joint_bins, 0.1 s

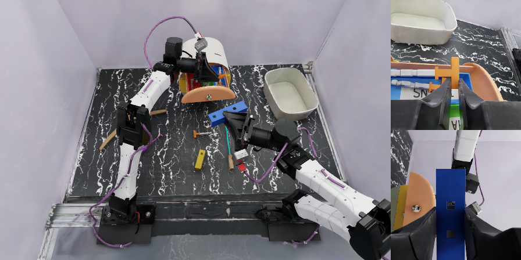R joints 32 52 31 22 -39 -89, 241 -55 301, 31 95 0, 0 0 100, 32. L joints -21 136 126 -10 74 -1, 471 -42 246, -9 -99 -10, -94 5 35, 10. Camera -178 25 951, 50 2 -86, 0 -100 -3

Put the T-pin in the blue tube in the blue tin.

128 128 128 128 128 128 0 128 128 129 127 128 128 0
